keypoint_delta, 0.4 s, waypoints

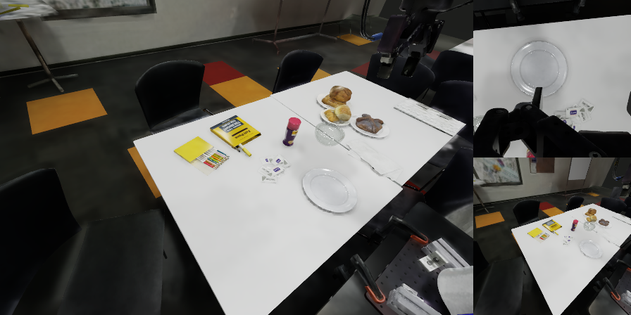R 346 178 433, 2 97 -24, -89 -9 -44, 84. Camera 611, 5 72 70, 100 -7 0

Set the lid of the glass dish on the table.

R535583580491500514506507520
